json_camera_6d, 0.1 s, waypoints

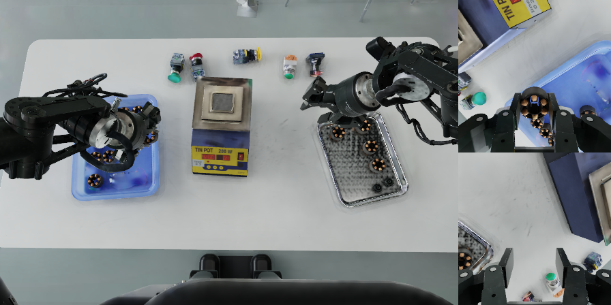R 190 -91 757, -37 12 92, -80 -55 -25, 49. L -180 -37 764, 11 3 99, -56 83 4, 35. Camera 859, -3 -28 -96
{"right": {"position": [0.190, -0.091, 0.757], "rotation": [-0.473, 0.828, -0.300, -0.798, -0.547, -0.252], "gripper": 0.049}, "left": {"position": [-0.180, -0.037, 0.764], "rotation": [0.821, 0.560, -0.110, -0.559, 0.828, 0.037], "gripper": 0.035}}

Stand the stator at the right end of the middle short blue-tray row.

{"right": {"position": [0.204, -0.090, 0.766], "rotation": [-0.432, 0.869, -0.242, -0.847, -0.483, -0.222], "gripper": 0.049}, "left": {"position": [-0.198, -0.031, 0.776], "rotation": [0.872, 0.479, -0.104, -0.483, 0.875, -0.017], "gripper": 0.022}}
